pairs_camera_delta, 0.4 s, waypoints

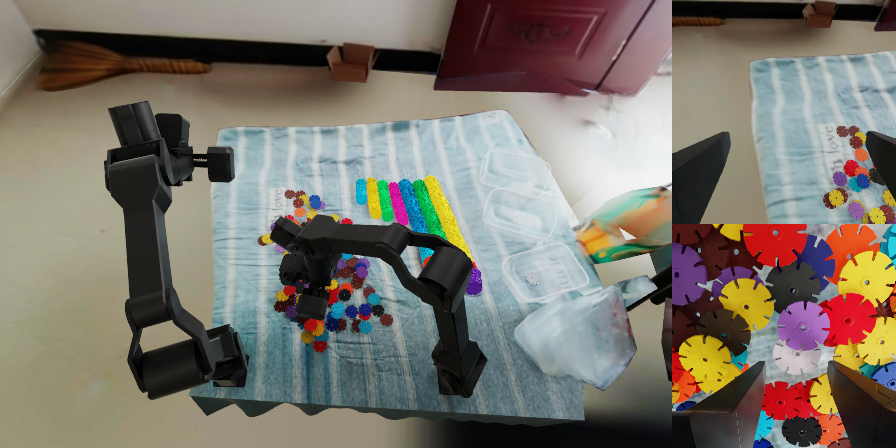R -34 154 912, -1 55 84, 21 -82 54, 38. L -272 -129 759, 5 -30 95, 100 4 -4, 86. Camera 862, 0 -55 -83

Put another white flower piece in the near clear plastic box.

R: position x=-5 y=+3 z=+5 rotation rx=-0.7 ry=+2.2 rz=+4.1 grip=+1 | L: position x=+0 y=+0 z=+0
